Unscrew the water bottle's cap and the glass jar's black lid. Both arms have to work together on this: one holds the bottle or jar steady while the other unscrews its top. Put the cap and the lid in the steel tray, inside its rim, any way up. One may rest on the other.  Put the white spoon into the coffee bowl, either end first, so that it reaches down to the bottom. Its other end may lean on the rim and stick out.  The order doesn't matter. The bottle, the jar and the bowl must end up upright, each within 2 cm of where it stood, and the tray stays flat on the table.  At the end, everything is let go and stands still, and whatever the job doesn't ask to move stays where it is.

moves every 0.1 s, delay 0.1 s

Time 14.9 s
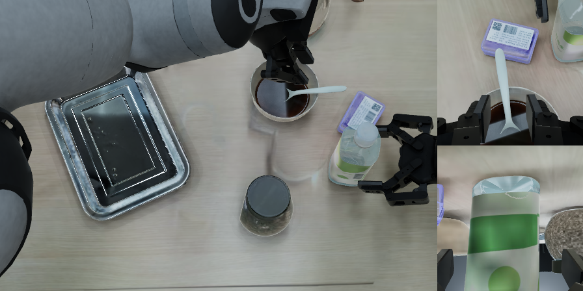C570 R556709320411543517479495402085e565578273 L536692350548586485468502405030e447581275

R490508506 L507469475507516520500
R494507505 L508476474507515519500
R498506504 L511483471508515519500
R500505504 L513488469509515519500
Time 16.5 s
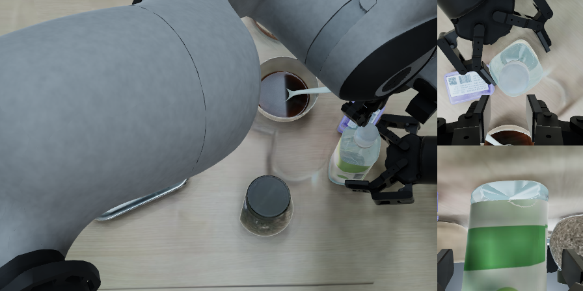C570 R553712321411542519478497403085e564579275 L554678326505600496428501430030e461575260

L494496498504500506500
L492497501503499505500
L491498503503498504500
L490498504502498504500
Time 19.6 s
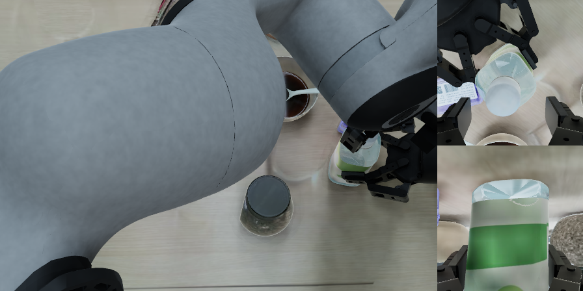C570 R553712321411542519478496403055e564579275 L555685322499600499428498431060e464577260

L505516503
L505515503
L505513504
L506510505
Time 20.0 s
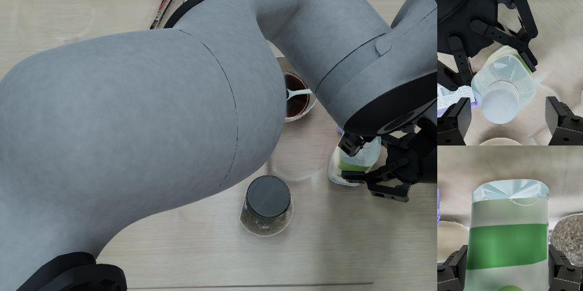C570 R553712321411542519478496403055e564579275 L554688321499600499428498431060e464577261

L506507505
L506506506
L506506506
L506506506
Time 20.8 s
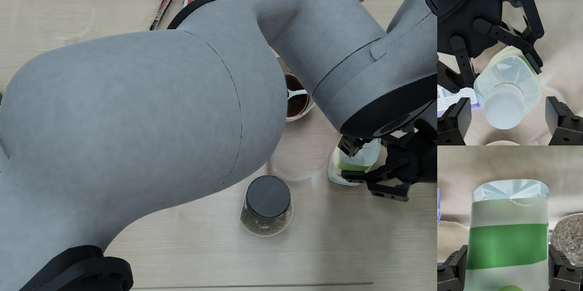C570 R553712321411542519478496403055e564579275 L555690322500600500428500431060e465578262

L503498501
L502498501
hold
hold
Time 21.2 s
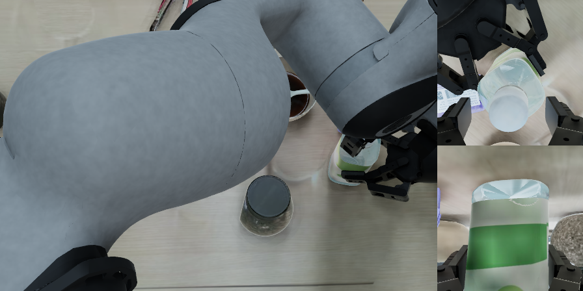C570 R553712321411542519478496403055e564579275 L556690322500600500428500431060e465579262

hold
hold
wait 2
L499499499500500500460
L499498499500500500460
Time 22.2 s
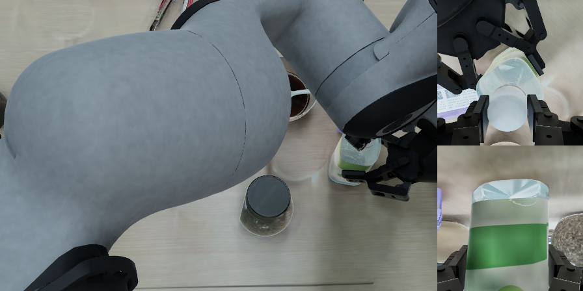C570 R553712322411542519478496403055e564579275 L556690322500600500428500431030e465579262

L499496500500500500469
L499495500500500500469
L499495500500477500490
L499495500500453500490
L499494499500434500490
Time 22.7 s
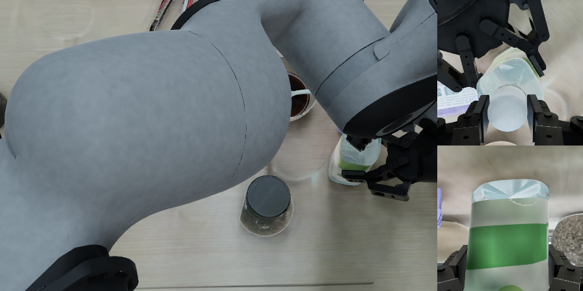C570 R553712322411542519478496403055e564579275 L556690322500600500436500423030e465579262

L499494499499425499490
L499494499499421499490
L499494499499420498490
L499493499499420498490
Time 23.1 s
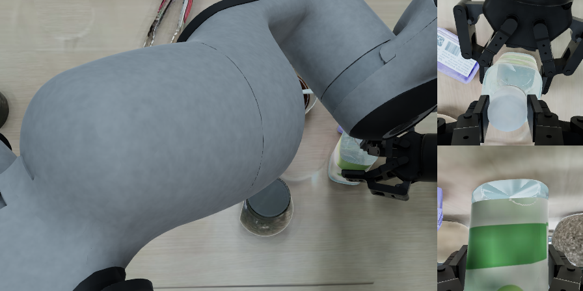C570 R553712322411542519478496403055e564579275 L556690323499600501505501400030e468579259

L499493498499419498490
L499493498500419498490
L499494499500419498490
L499482499499442498490
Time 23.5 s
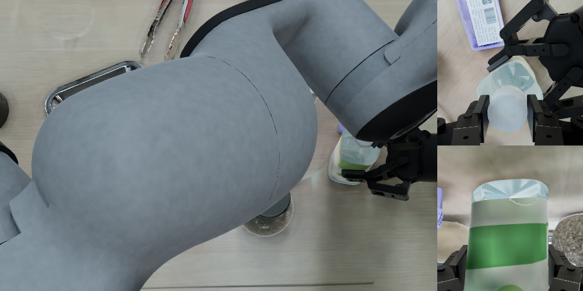C570 R553712322411542519478496403055e564579275 L556689323499600501569501428030e469578257

L499471499499465498490
L499472498498483498490
L499476498498492498490
L498485498498496498490
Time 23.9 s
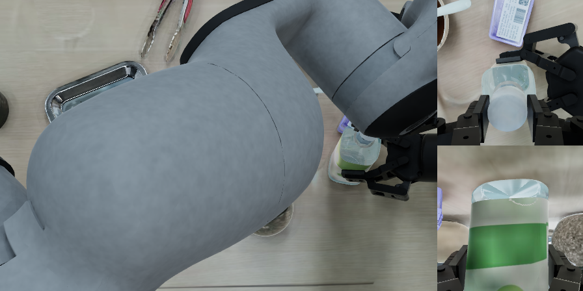C570 R553712322411542519478496403055e564579275 L557684323499600502595502468030e470577254

L497493496498498499490
L497497494497498499490
L498498494497498499490
L498498495
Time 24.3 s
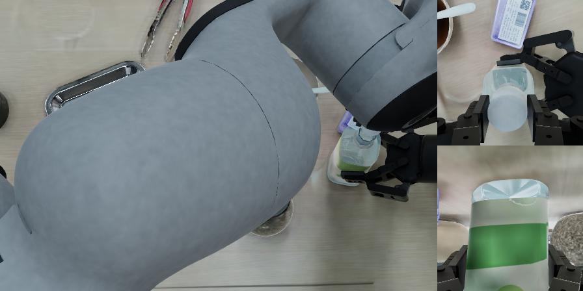C570 R553712321411542519478496403055e564579275 L557682324499600501595501470030e469576254

L498497496
L498497497
L498498498
L498499498
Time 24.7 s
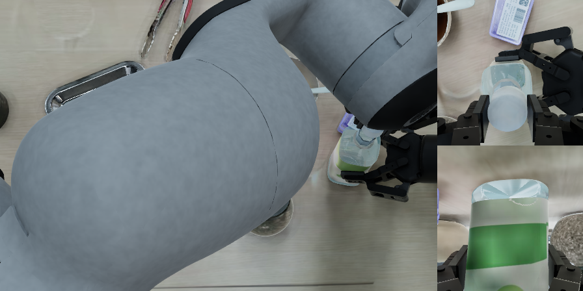C570 R553712321411542519478496403055e564579275 L557682323500600500596500471030e469576253

L498501499
L498502499
hold
hold
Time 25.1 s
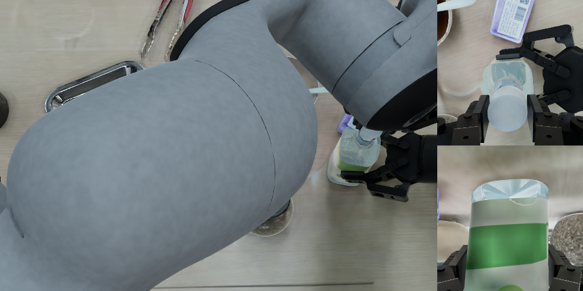C570 R553712321411542519478496403055e564579275 L556681322500600499596500471030e468576253

hold
hold
hold
R501500500500500499530 L486500504501504499490
R501500500500500499530 L472500507501507499490
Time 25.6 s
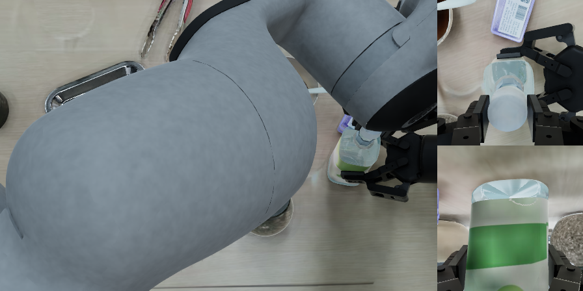C570 R553712321411542519478496403055e564579275 L556681322499600499596500470030e468575253

R501499500500500499530 L459501509501510499490
R501499500500500499522 L465500508500507499490
R499499500500500500512 L462500507500508499490
L461501507501509499490
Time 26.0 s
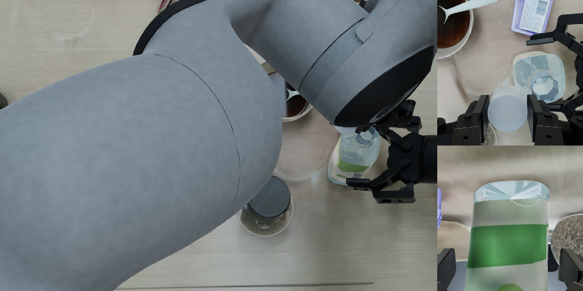C570 R553712321411542519478497403083e564579275 L546682325499600499593501463030e464573252

R498499500 L458503507501510498490
R498499500 L468503505501507498490
R498499500 L466505506501508498490
L464507506501509498490
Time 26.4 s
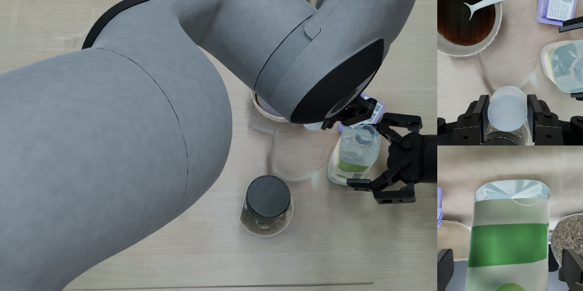C570 R553711321411542519478497403085e564579275 L536682326499600499590501456030e459570250

R499499500 L459509507501510499490
L469507506501508499490
R505497498 L467508507501508499490
R510495497 L466509507501509498490
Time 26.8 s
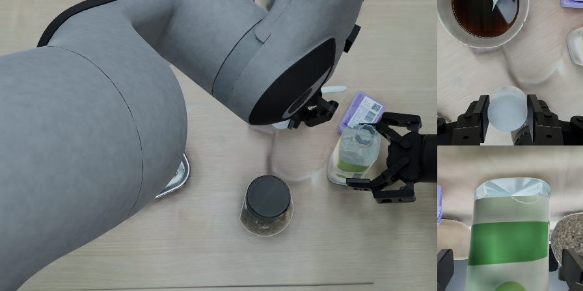C570 R553711322411542519478497403085e564579275 L523685328499600499585501448030e454567249

R516493496 L461511508501510498490
R515494496 L470508507501508498490
R520491496 L468509508501508499490
R523489495 L467509508501509499490
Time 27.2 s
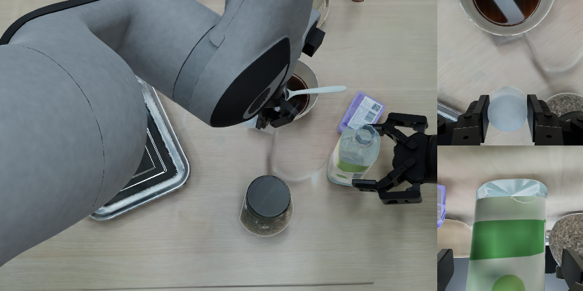C570 R555710321412543519478497403085e564578274 L513688330499600499581500441030e451566249

R527487494 L462511509501510499490
R522489496 L470508508501508499490
R523488497 L468509508501508499490
R524488497 L467509509501509498490
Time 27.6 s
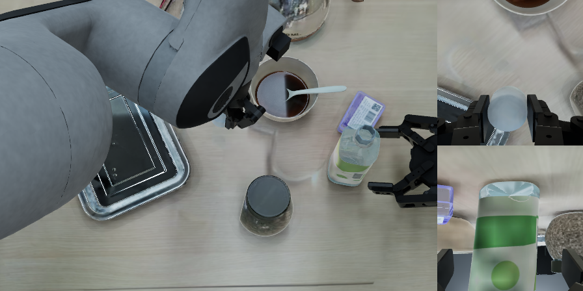C570 R561708319412543519478498403085e567577272 L502691331499600499575500434030e448565248

R527487497 L462511510502511498490
R522489498 L471508508502508498490
R516492499 L469509509502508499490
R509494500497500502500 L467509509501509499490
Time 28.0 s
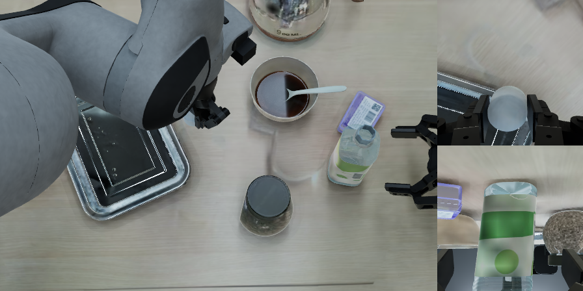C570 R567706318412543520477499403085e569577271 L490695333499600499569500427030e445565249

R505496500497499502500 L462510510501510499490
R504496501497499502500 L471508509501508499490
R504496501497500502500 L469509510502508499490
R504497501 L468509510502509499490
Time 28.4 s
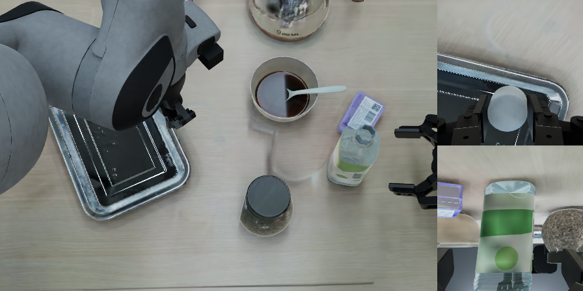C570 R568705318412543519478498402085e569577271 L479698335499600498562499422030e443565249

R504499500 L462511511502511499490
R503500500 L471508510501508499490
L469509511501508499490
R500502500 L467511512501509499490
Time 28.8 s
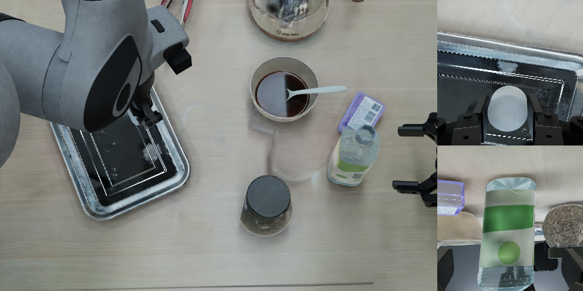C570 R569704318411542519477496403085e570577271 L469701336500600499555499416030e440565250

R499503500 L462513513501511499490
R499503500 L470512512501508500490
R499503500 L469514513501508500490
R499503500 L468517514502510500490
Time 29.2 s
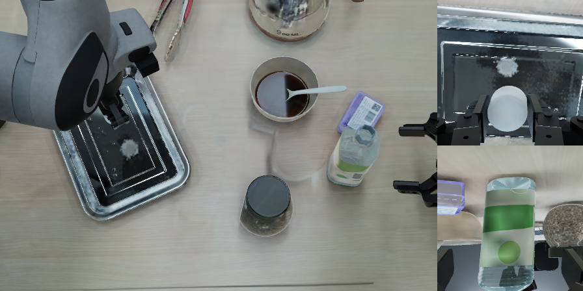C570 R569704318411542519477496403085e570577271 L459702337500600498548499412030e438565251

R499502500 L464519515502511500490
L467527514501509500490
L474530512501506500490
L483531511501505500490
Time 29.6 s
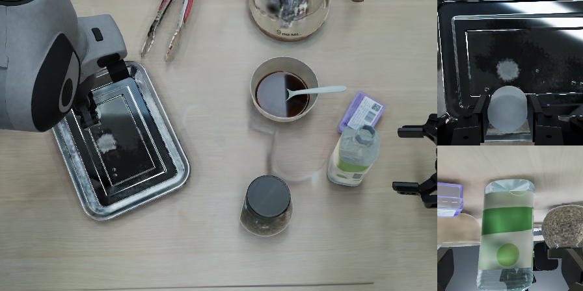C570 R569704318411542519477496403085e570577271 L447707339500600499539499408030e437566254

L493525510501503500490
L498523509
L502520508
L503519508
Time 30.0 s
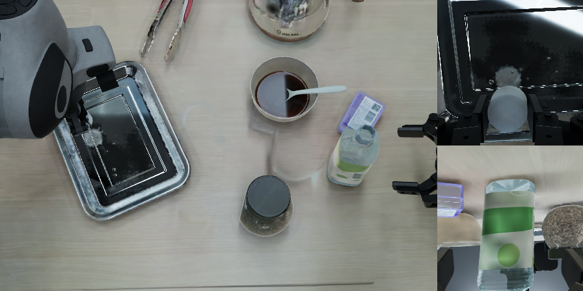C570 R569704318411542519478496403085e570577271 L444713339500600499537499407030e437568259

L503519508
L503518508
L502518508
L502517508
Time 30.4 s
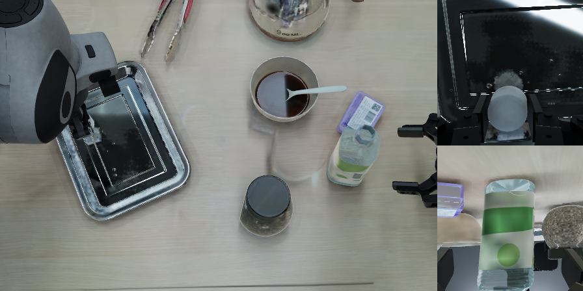C570 R569704318411542519478496403085e570577271 L444716339500600499537499407030e438569261

L502517508
L503514509
L503511509
L503508509
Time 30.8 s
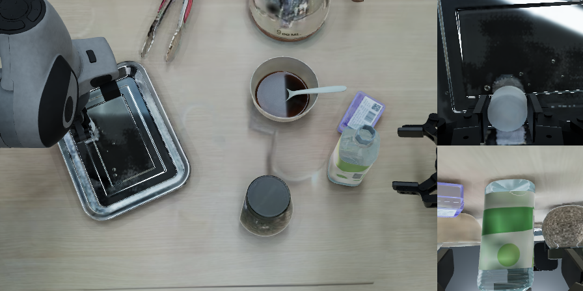C570 R569704318411542519478496403085e570577271 L443719339500600499537499407030e439570263

L503507510
L503506510
L504507510
L503506509
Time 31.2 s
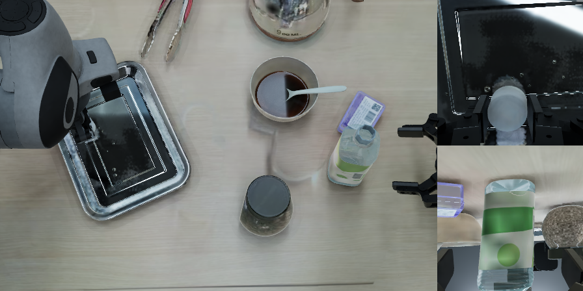C570 R569704318411542519478496403085e570577271 L444719339500600500537500407030e439571264

L502505507
L501504505
L501502503
hold
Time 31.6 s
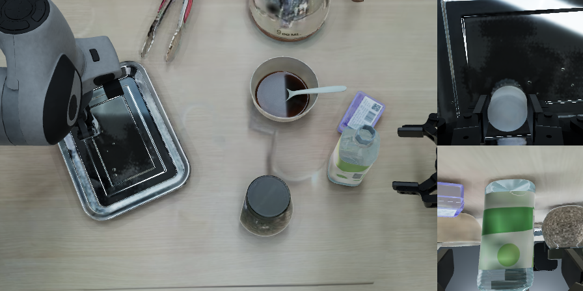C570 R569704318411542519478496403085e570577271 L444721341500600500536500407030e439572266

hold
L500498499
L500498498
L500498498
L500498498
L500498498
L500498498
L500498498
L500498498
L500498498
L500498498
L500498498
L499498498
L499499498
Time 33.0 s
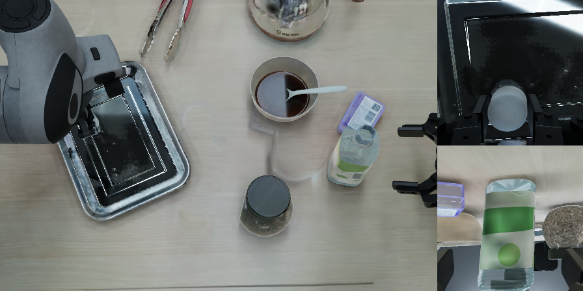C570 R569704318411542519478496403085e570577271 L444721342500600500536500407030e439572266

L499500498
hold
hold
hold
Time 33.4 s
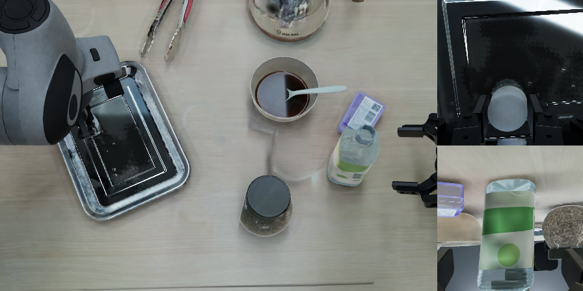C570 R569704318411542519477496403085e570577271 L444721341501600500536500407030e439572266

hold
hold
R498486500499501495500 L500499501500500500540
R497471500498502490500 L500499501500500500540
R495458499497503486500 L500499501500500500540
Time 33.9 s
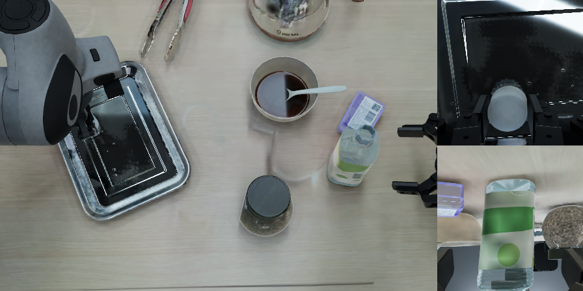C570 R569704318412543519477496403085e569576269 L444721341501600500536500407034e439572266

R490446497496504483500 L500499500500500500540
R486440495495506482500 L500499500499500500538
R484444493496506484500 L500499500499500500529
R473447489496507482500 L501482499499500500520
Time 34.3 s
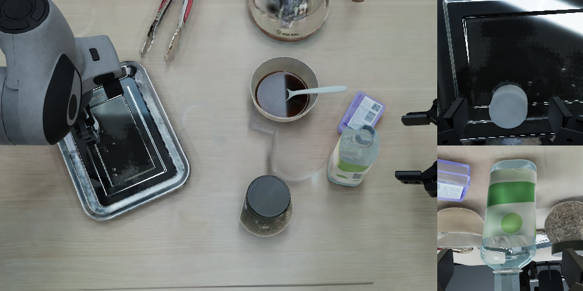C570 R567694319420558518475497403085e565566251 L444720341501600500536500407069e438572265

R464453485495508480500 L503465498499501500511
R455462484495508480500 L510465495501504496500
R450468484496508481500 L517471492503507493500
R453474484497507482500 L520482486503509490500
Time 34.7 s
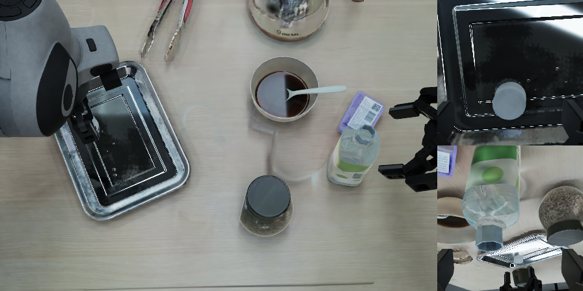C570 R557683317433572517470495405085e564560223 L446714342503600501535500406085e437569261

R457480484497507482500 L523493481503510488500
R460482485496508481500 L523498482503511487500
R463483487496508481500 L522499484504511488500
R463483488497508481500 L522499486504511488500
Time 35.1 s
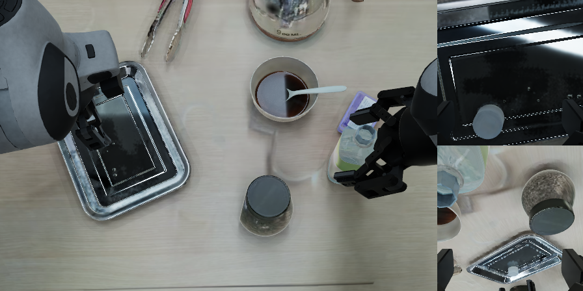C570 R542678312446583515467495406085e562561205 L453710337516599502526498403085e436566256

R464483489497508481500 L523499487505511488500
R465483490497508482500 L523498488504511488500
R465489491497508480500 L526498486504512486500
R465494492496509479500 L529498484503513484500
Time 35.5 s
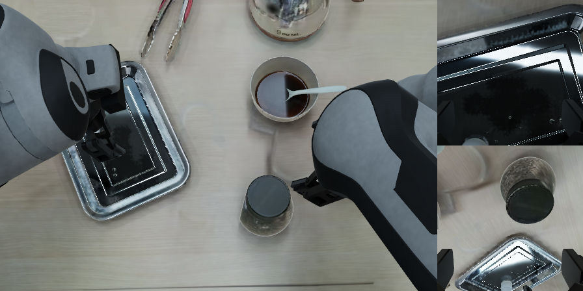C570 R528674308460591511462495407085e557563196 L461710333530595504515499401085e435566255

R474497495497508482500 L523498486502511487500
R481510499496508482500 L524497486501512486500
R486521502496508482500 L527496485500513485500
R492522505496507484500 L524496487500510487500
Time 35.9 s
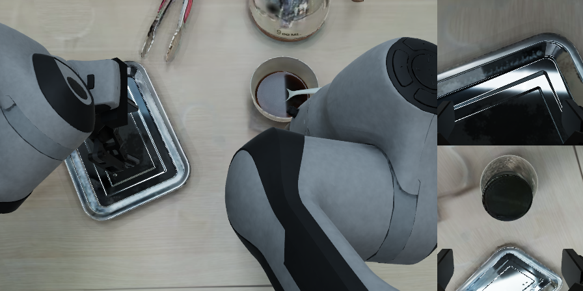C570 R518676303477597507457497410085e552563195 L468710329543590501504500400085e435566254

R495531509496506484500 L524497489500510487500
R498537512495507485500 L525497490499510487500
R499542513495507485500 L526497490499510486500
R498531513496506489500 L531498489498512484500
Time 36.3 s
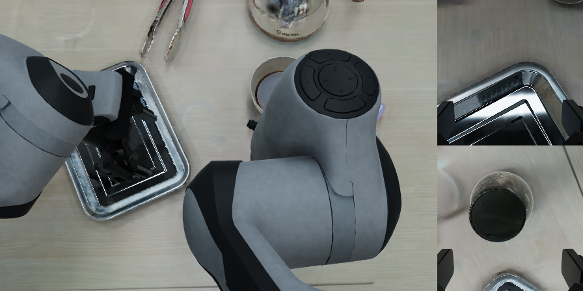C570 R516684301490600503454498411085e548562201 L474709325553585497494500400085e435565254

R497518514498504494500 L535499488497514481500
R498505515501503497500 L538501486496515480500
R500498516503503498500e493500508 L540503487495515479500
R501496514504503497500 L540504487494515479500
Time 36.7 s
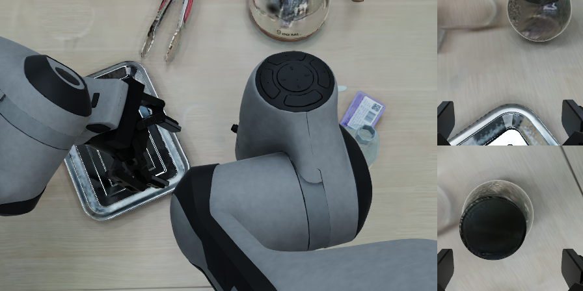C570 R516693301498600497452496413085e545560213 L485706318567573486479500402085e434567257

R501496513504502497500 L541505487493516479500
R501496509503502498500 L539505489492515480500
R501498506 L535505491492513482500
R502499503 L529506493493512485500
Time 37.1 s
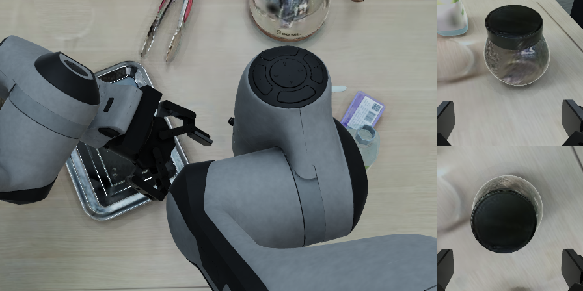C570 R515692304500600500450500413085e543560213 L496705313577558471465500406085e434571264

L519507497495508490500
L514506497495508492500
L512505497495507493500
L511504496495507493500
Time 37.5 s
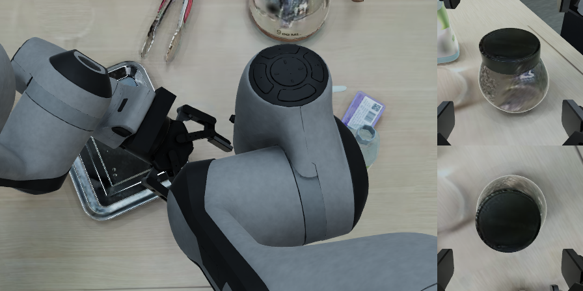C570 R516692305500600500449500414085e543560213 L502705311580548464458500409085e434575271

L510504497496507493500
L509505496496507494500
L509505497496507494500
L509505496496506494500
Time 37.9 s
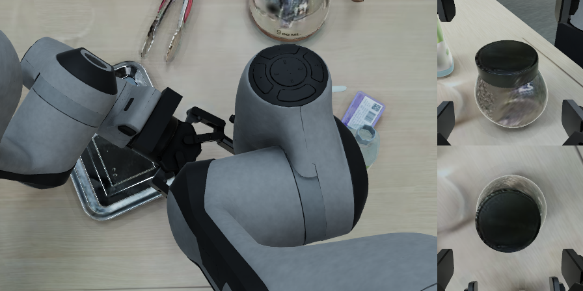C570 R516692305500600500449500414085e543560213 L505705309581543459454501411085e434577274

L507505498497506495500
L504506499497504497500
L502505500498504498500
L500505500498503498500
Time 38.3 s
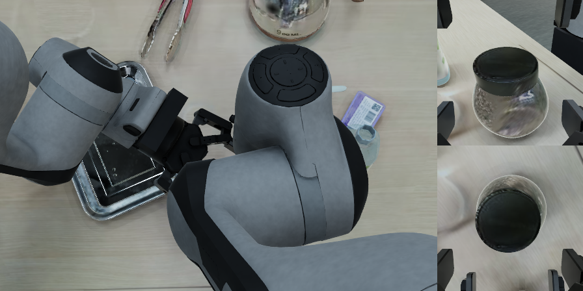C570 R516692305500600500449500414085e543560213 L507705308581539456452501412085e434579276

L500504500498503499500
L500504500498503499500
L500504501
L500503501
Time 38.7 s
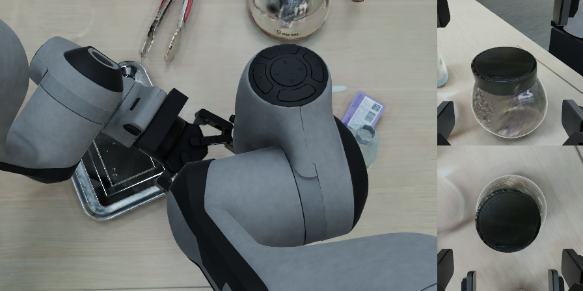C570 R516692305500600500449500414085e543560213 L507705308580538454450501413085e433580277

L501502501
hold
hold
hold
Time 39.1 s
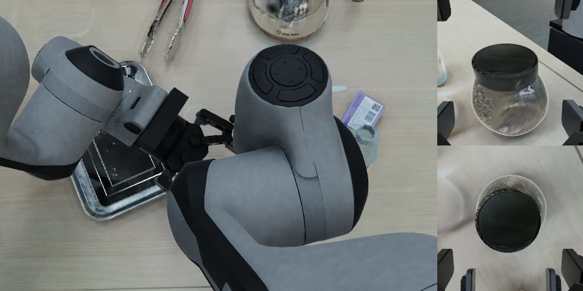C570 R516692305500600500449500414085e543560213 L507706308580537453449501414085e433582279

hold
hold
L499499499
hold
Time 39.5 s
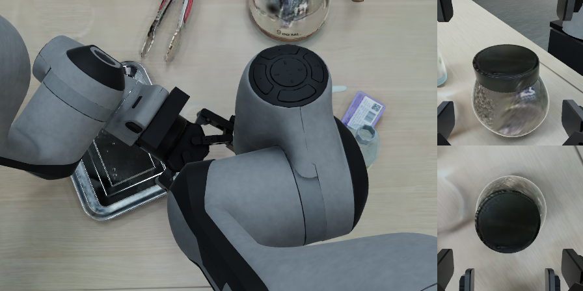C570 R516692305500600500449500414085e543560213 L508706309580537453449500414085e433582279

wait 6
L499500499
L499500498
L499500498
L499501498
hold
hold
hold
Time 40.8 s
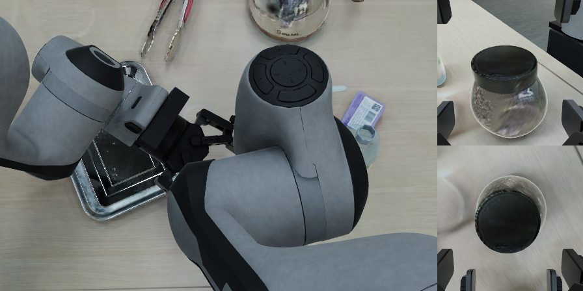C570 R516692305500600500449500414085e543560213 L507706308580537453449500414085e433581278

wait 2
L504503498
L509505496
L513507494
L517509493
L519511494
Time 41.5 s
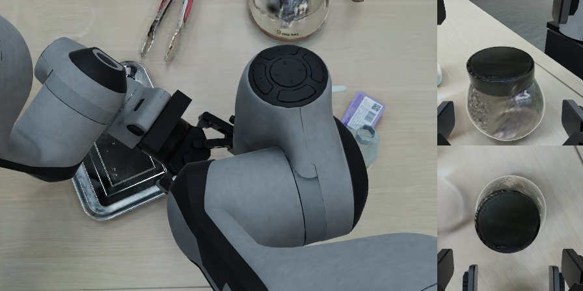C570 R516692305500600500449500414085e543560213 L508706307579537452449499414085e433581278

L521512495
L521512495
L520513496501497499500
L516512499501497498500
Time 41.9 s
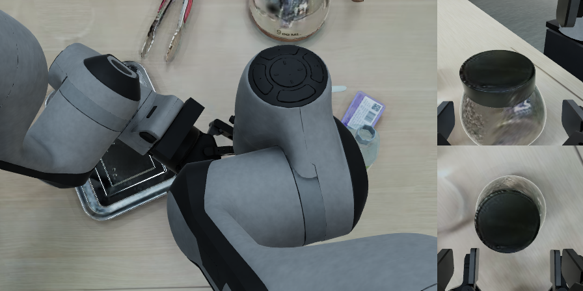C570 R516692305500600500449500414085e543560213 L512708304579538451448499415085e435582278

L514511500501498498500
L512510500501498498500
L512509500501498498500
L513509500501498498500
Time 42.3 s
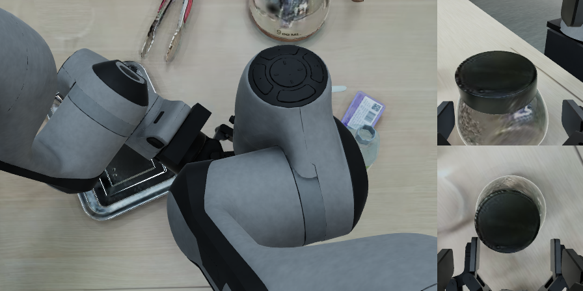C570 R516692305500600500449500414085e543560213 L514709303578538451448498415085e436582279

L513509500501498498500
L513509500501498498500
L513509500501497498500
L513509500502497498500
